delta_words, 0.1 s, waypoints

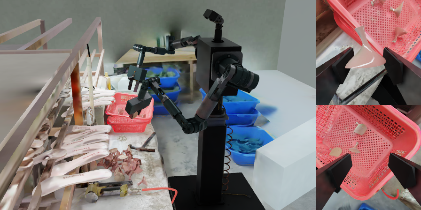R -175 671 2158, -28 94 -21, -62 0 79, 63. L -140 730 1828, -26 83 49, 75 -15 65, 47. Camera 882, 0 34 94, 100 0 0

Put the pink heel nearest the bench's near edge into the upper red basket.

R left 1 up 1 tipaway 0 L left 4 up 25 away 68 tipaway 2 cw 12 tipleft 10 close 4
